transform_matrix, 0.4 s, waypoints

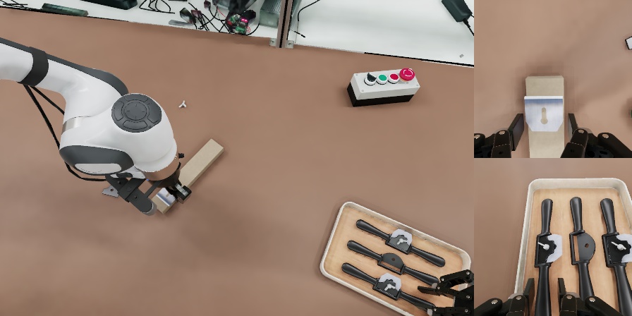R 270 -368 42, 14 55 -82, 96 -27 -2, 31. L 419 220 26, 3 5 -100, 50 87 5, 56. Camera 158 5 771, 45 8 -89, 17 -98 0
right matrix: 0.229 0.964 0.138 0.270 0.792 -0.267 0.550 -0.368 0.567 -0.017 -0.824 0.042; gripper: 0.031
left matrix: -0.868 0.496 0.028 0.419 0.497 0.866 0.046 0.220 -0.002 0.054 -0.999 0.026; gripper: 0.056

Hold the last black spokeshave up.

right matrix: 0.238 0.963 0.127 0.310 0.788 -0.268 0.555 -0.378 0.568 -0.032 -0.822 0.046; gripper: 0.030
left matrix: -0.871 0.491 0.030 0.419 0.492 0.870 0.044 0.220 -0.005 0.053 -0.999 0.026; gripper: 0.012
